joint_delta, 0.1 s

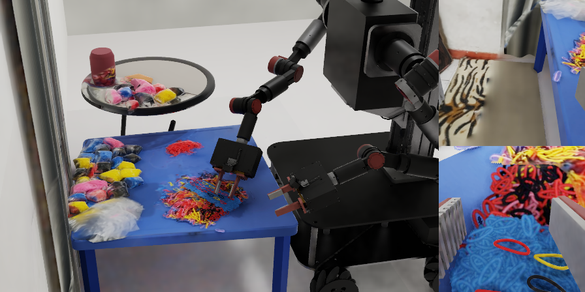R joints 145 -121 -115 -25 21 39 -23, 493 190 55, 45 59 -67, 79 -61 0, 44. L joints -49 -89 107 -141 28 34 -20, 390 397 141, 93 -1 -37, -1 -100 1, 70. Camera 810 1720 1118, -17 -85 -50, -98 19 0

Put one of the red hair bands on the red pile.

R502498500530513473485499
